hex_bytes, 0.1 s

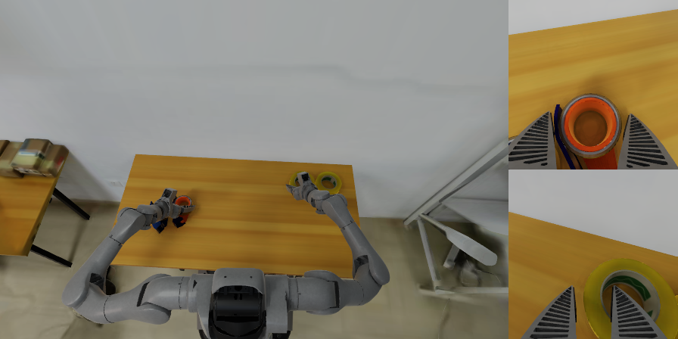R 214 1328 714, -22 75 63, 95 0 32, 55. L -339 1333 609, 21 82 54, 93 0 -36, 112. Camera 1378, 1 86 52, 100 -1 0

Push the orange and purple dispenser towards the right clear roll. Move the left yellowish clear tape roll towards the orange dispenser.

8088058047FC8097F78A67FB805801800800800112
